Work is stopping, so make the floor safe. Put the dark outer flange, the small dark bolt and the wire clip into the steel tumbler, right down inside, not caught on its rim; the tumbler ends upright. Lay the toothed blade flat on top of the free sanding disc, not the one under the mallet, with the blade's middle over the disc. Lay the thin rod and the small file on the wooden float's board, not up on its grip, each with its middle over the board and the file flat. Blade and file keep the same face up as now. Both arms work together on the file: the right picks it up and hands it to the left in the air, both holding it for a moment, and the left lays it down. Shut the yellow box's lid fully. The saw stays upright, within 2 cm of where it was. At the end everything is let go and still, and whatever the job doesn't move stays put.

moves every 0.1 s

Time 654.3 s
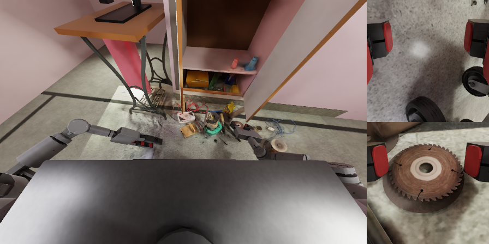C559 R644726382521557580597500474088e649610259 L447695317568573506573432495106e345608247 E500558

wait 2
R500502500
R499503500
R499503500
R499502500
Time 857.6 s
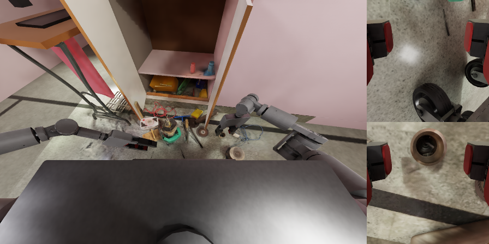C558 R589713351499600506401500487106e625599287 L434692311568573505573432494106e324576257 E500558

R501489499e499502499
R501494500e498503499
R501498500
hold
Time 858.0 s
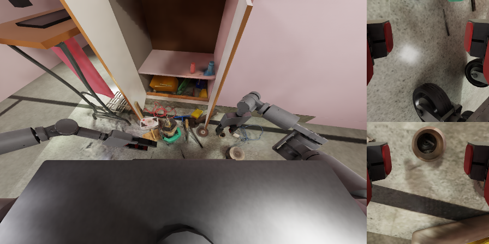C558 R589710352499600506401500488106e626599287 L434692311568573505573432494106e324576257 E500558

hold
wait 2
R481495495499499504500e500497502
R441484482496496513500e502492505
R414473468494495519500e503488507
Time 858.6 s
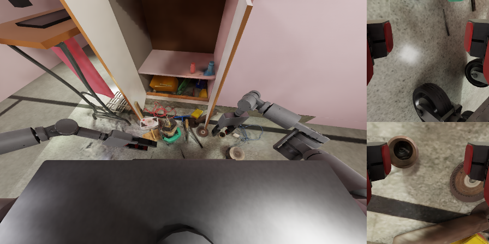C558 R574706346487599501402488484106e626597288 L434692311568573505573432494106e324576257 E500558

R431474470495496515500e503490505
R470488485497498506500e501495503
R496498497
hold
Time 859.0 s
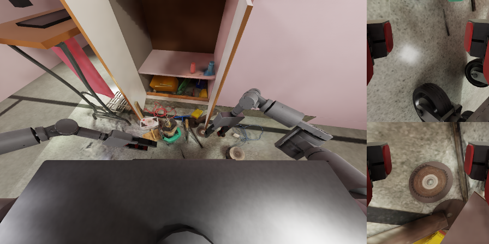C558 R560701341478597498404478482106e626595289 L434692311568573505573432494106e324576257 E500558

hold
hold
R484506494499499504500e496504499
R442518478496497512500e486514496
R395527458492497521500e472526493
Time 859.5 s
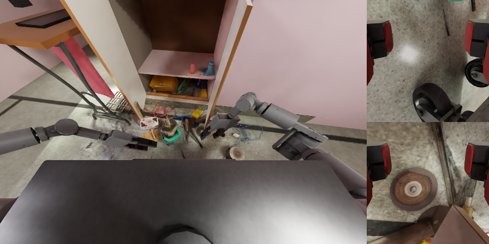C558 R544706335467594493408466481106e623599288 L434692311568573505573432494106e324576257 E500558

R367525446491499527500e463532488
R371516449492502526500e463532484
R393509458493503521500e465526484
R432503475495503514500e476516489
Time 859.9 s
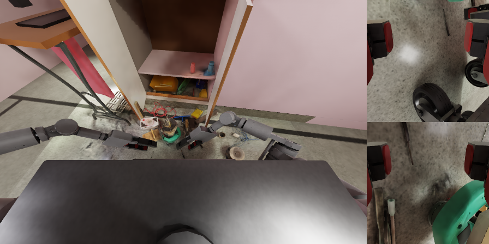C558 R496712315437576485425436488106e609610282 L434692311568573505573432494106e324576257 E500558

R474500489498501505500e491507495
R496500499
hold
hold
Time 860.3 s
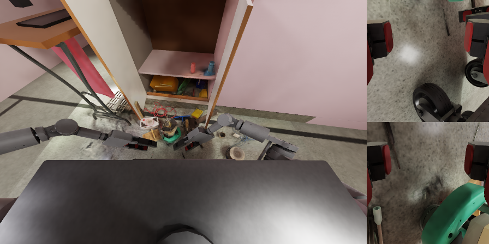C558 R492713315435575485426434489106e607612281 L434692311568573505573432494106e324576257 E500558

hold
B494500500
B490500500
B485500500
B482499500
B481499500
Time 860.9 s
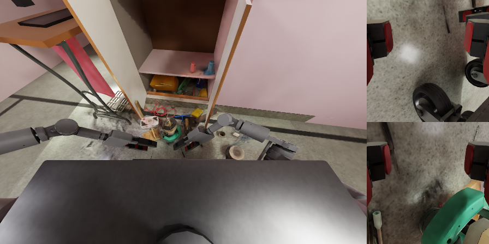C557 R494711320435575485426434489106e610610288 L436691316568573506573432495106e327575262 E500558

B481498500
B481498500
B481497500
B482497500
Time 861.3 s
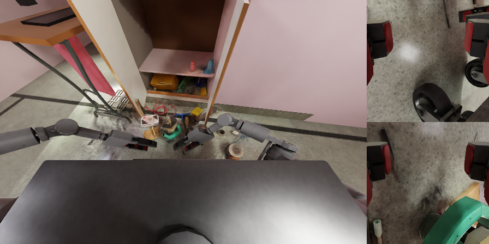C558 R497711319435575485426434489106e612610285 L438690316568573505573432494106e329574263 E500558

B482497500
B482497500
B482498500
B481498500
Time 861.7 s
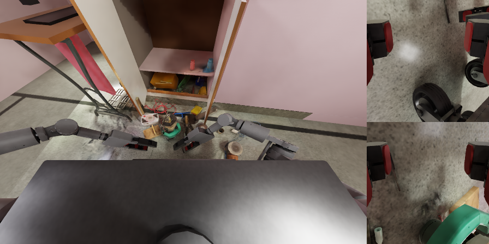C557 R494710321435575485426434489106e609609288 L435689317568573505573432494106e326573263 E500558

B481498500
B486498500
B491498500
B495498500
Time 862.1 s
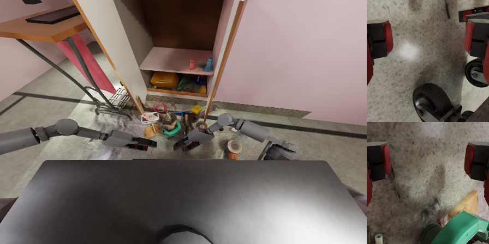C557 R495712321435575484426434489106e610611288 L437691317568573506573432495106e328575262 E500558

hold
hold
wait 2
R496501501
R492502503
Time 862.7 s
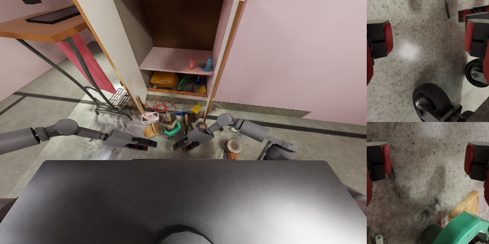C557 R495712321436575484426434489106e609611289 L437691317568573506573432495106e328575262 E500558

R491503503500499501500
R492502503
R494502502
R495502503500499500500
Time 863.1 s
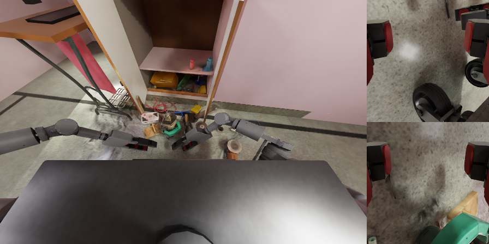C557 R492713322435574484426433488106e605610290 L437691317568573506573432495106e328575262 E500558

R495502502
R495501502
R495501502
R496501502
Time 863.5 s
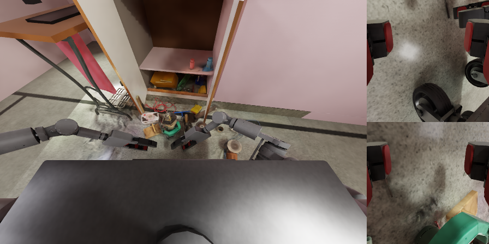C557 R490714324435574483427433487106e601609291 L437691317568573506573432495106e328575262 E500558

R496501501500499500500
R496501501
R496501501
R497501502
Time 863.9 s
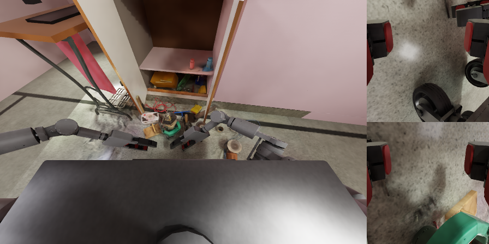C557 R488714325435574483427433487106e598608292 L437691317568573506573432495106e328575262 E500558

R498502501e492496503
R499504500
R500504500
R500504500
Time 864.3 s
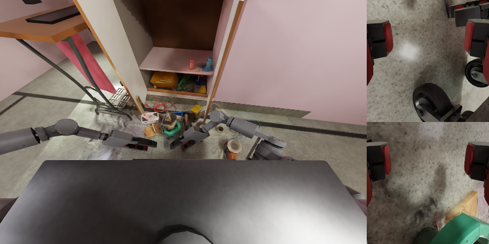C557 R488716324435574483427433487106e597608292 L437691317568573506573432495106e328575262 E500558

R499504500e492497502
R500503500e493497502
R500501500
Re495498501
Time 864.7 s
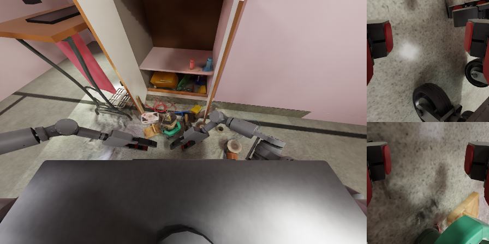C557 R488717324435574483427433487106e596607292 L437691317568573506573432495106e328575262 E500558

hold
hold
R500501500
hold
R500502500
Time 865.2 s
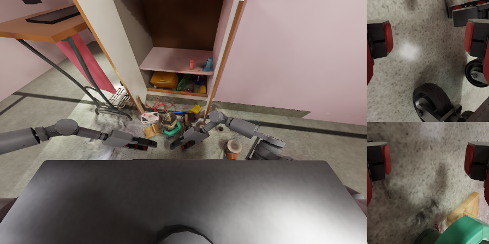C557 R488717324435574483427433487106e596607292 L437691317568573506573432495106e328575262 E500558

R500502500e494497502
R500502500
R500503500e493498501
R500503500e493498501
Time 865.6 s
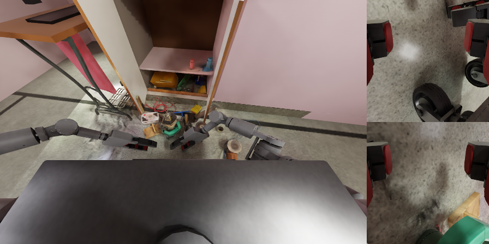C557 R488718324435574483427433487106e596607292 L437691317568573506573432495106e328575262 E500558

R500500500
R500500500
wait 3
R500500496500503500500
R500501492500506500500
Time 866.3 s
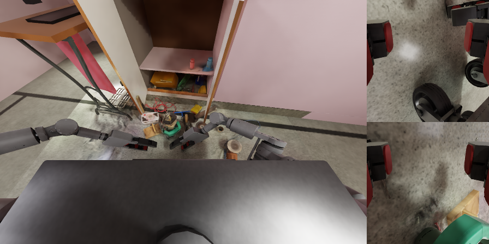C557 R487717324434574485427433489106e599608291 L437691317568573506573432495106e328575262 E500558

R502503493500507500500
R503502493500507500500
R502501492500507500500
R502501492500507499500
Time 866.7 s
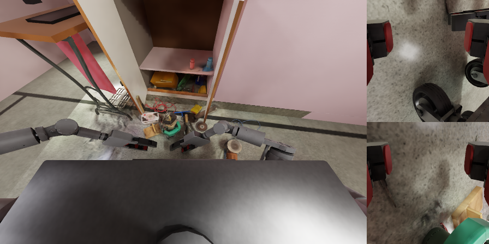C557 R488717320433574491426433497106e609613286 L437691317568573506573432495106e328575262 E500558

R502502492500507499500
R502501492500507500500
R502501492500507500500
R502501493501507500500
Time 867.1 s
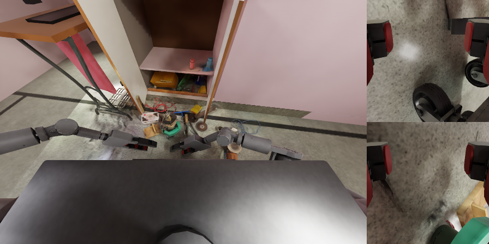C557 R488718316433574499426433505106e616616280 L437691317568573506573432495106e328575262 E500558

R501501496501504500500
R502502497500503500500
R501500495500504500500
R500500496500503500500e502507488 Le500500500
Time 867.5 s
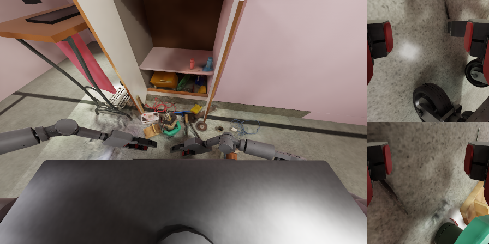C557 R488718314433574502426433509106e618619276 L437691317568573506573432495106e328575262 E500558

Re497507490 Le500500500
Re496507490 Le500500500
R500500499500502500500
R501498498
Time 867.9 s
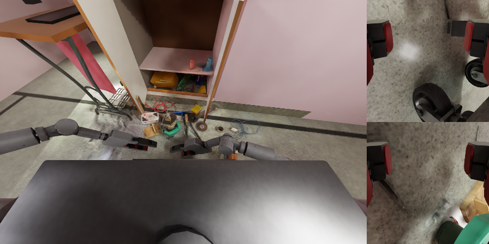C557 R488718313433574504427433510106e618621272 L437691317568573506573432495106e328575262 E500558

R501495500
R500489500
R500485501
R500492500
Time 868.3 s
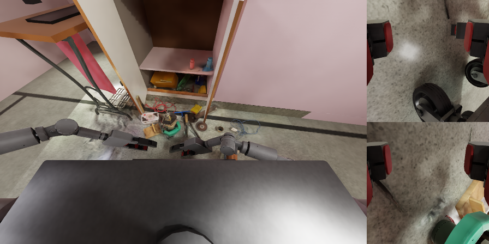C557 R487713313433574504427433510106e619621271 L437691317568573506573432495106e328575262 E500558

R501498500
hold
hold
hold
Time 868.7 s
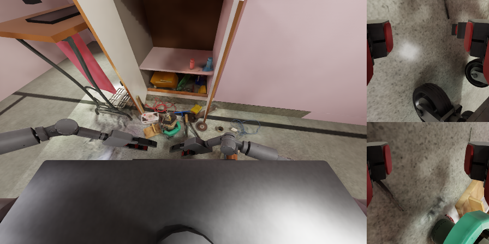C557 R488713313433574504427433510106e619620273 L437691317568573506573432495106e328575262 E500558

hold
R500501506500495500500
R499501511500491500500
R498499510500491500500
R498499506500495500500
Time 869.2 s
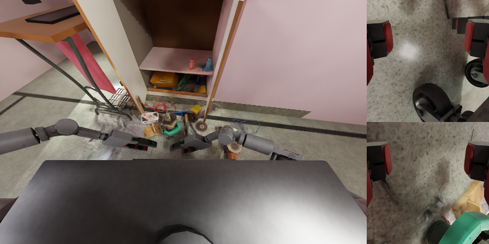C557 R488713318433574498426433502106e616616280 L437691317568573506573432495106e328575262 E500558

R498499505500495500500
R499501507500493500500
R499500508500493500500
R500500507499494500500
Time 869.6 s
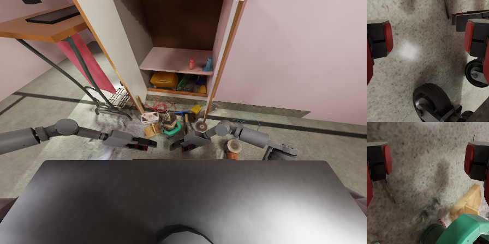C557 R488714320434575491425434495106e611613285 L437691317568573506573432495106e328575262 E500558

R499499506500495500500
R499501504500496500500
R499501505500496500500
R499501504500496500500
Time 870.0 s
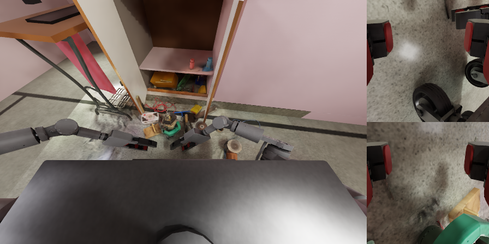C557 R488715322435575487426434491106e605610289 L437691317568573506573432495106e328575262 E500558

R499500504500496501500
R499501504500496500500
R499501503500497500500
R499501503500497500500
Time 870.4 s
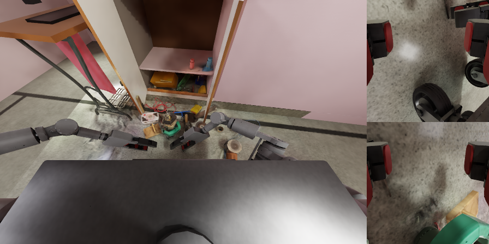C557 R488715324436575484426434487106e599608292 L437691317568573506573432495106e328575262 E500558

R499502501
R499503500
R500504500
R500504500
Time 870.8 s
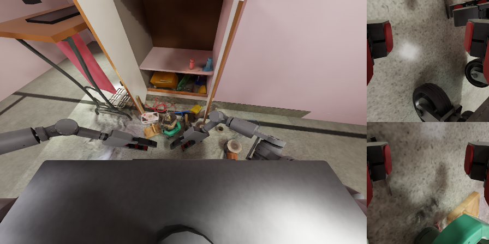C557 R488717325436575483426434486106e596607292 L437691317568573506573432495106e328575262 E500558

R500503500
R500503500
R500503500
hold
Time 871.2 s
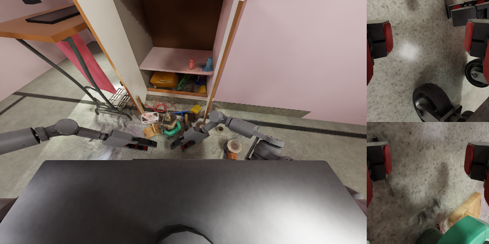C557 R489718325436575483426434486106e595607292 L437691317568573506573432495106e328575262 E500558

hold
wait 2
R500501500
hold
hold
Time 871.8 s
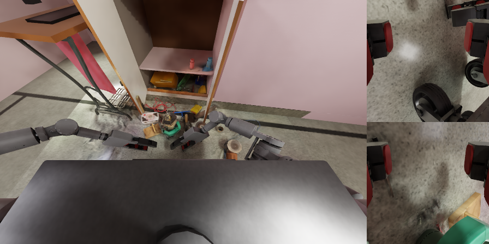C557 R488718325436575483426434486106e595607292 L437691317568573506573432495106e328575262 E500558

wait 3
R500501500
R500502500
hold
hold
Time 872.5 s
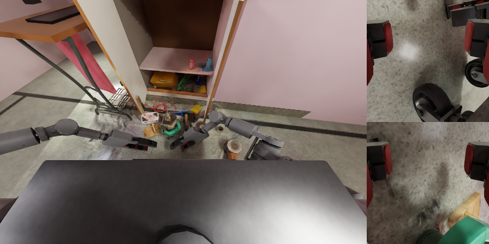C557 R488718325436575483427434486106e594607292 L437691317568573506573432495106e328575262 E500558

hold
hold
hold
R500501500
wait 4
R500501498500503500500
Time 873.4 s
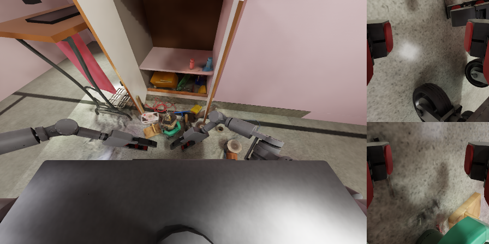C557 R488718324436575483427433486106e595608292 L437691317568573506573432495106e328575262 E500558

R499501496500507500500
R501502498499505500500
R503503498500505500500
R500501496500507500500
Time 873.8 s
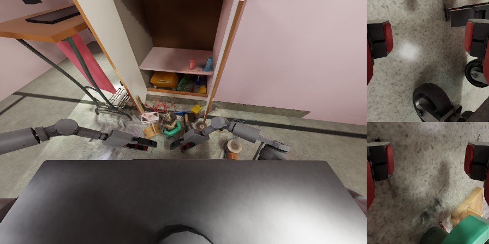C557 R487718323434574489426433493106e603611288 L437691317568573506573432495106e328575262 E500558

R501501498500505500500
R502501498500505500500
R501500497500507500500
R501502498500504499500
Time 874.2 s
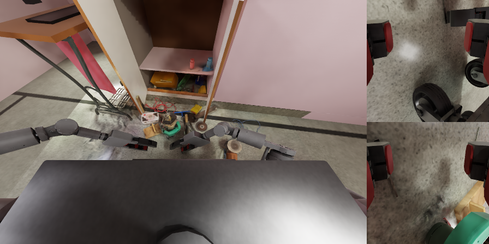C557 R487718322433574494426433499106e609614284 L437691317568573506573432495106e328575262 E500558

R501502497500504499500
R500500497500507500500
R502501496500508500500
R501500496500508500500
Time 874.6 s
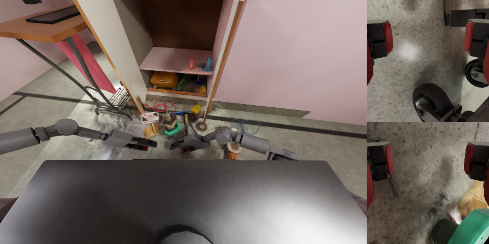C557 R487718321433574501426433507106e614617280 L437691317568573506573432495106e328575262 E500558

R501501498500504500500
hold
hold
hold
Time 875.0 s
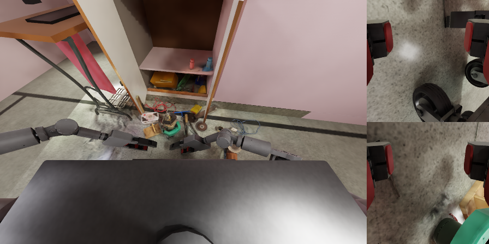C557 R487718320433574502426433508106e615618278 L437691317568573506573432495106e328575262 E500558

hold
B495499500
B490498500
B486497500
B483497500
B482497500
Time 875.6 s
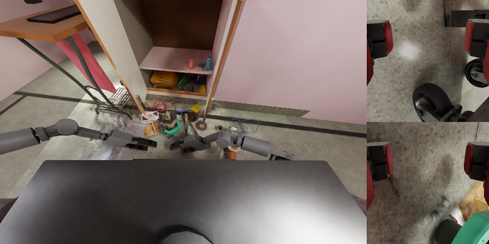C557 R489713319433574501426433507106e617612279 L439686316568573506573432495106e330570260 E500558

B482497500
B482496500
B486497500
B491497500
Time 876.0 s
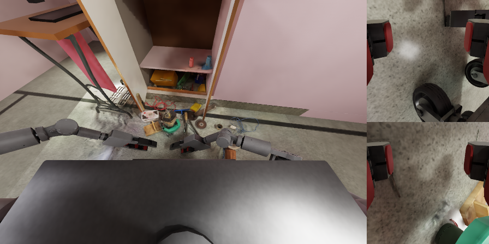C558 R488719316433574502426433508106e616618274 L438692313568573505573432494106e328576259 E500558

B495498500
hold
hold
R500497500
